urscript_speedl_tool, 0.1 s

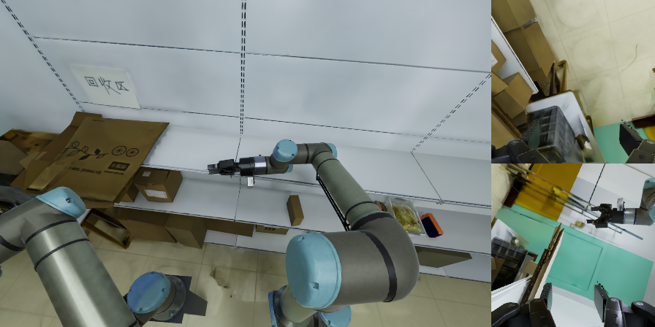R -120 577 458, -99 1 -11, 3 -92 -38, 50. L -655 552 197, -41 88 23, -46 2 -89, 87. Camera 1184, 2 76 65, 100 -3 0

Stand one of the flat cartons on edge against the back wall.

speedl(in_tool([-0.013, 0.001, 0.056, 0.01, -0.08, -0.05]), a=5) # right
rq_move(111) # right
speedl(in_tool([0.000, 0.000, 0.000, 0.00, 0.00, 0.00]), a=5) # left
rq_move(1) # left
